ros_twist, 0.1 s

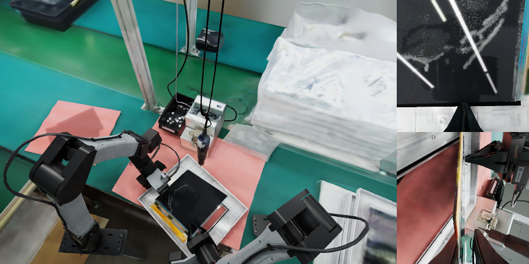R 8 -14 101, 82 36 -44, 34 31 89, 12. L 164 90 21, -42 -39 -82, -66 75 -2, 0. Camera -115 -24 858, 52 -4 -85, -7 -100 0

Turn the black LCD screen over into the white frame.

right_twist: {linear: {x: -0.022, y: -0.018, z: -0.057}, angular: {x: -0.19, y: 0.28, z: 0.01}}
right_gripper: {position: 0.022}
left_twist: {linear: {x: 0.000, y: 0.000, z: 0.000}, angular: {x: 0.00, y: 0.00, z: 0.00}}
left_gripper: {position: 0.000}
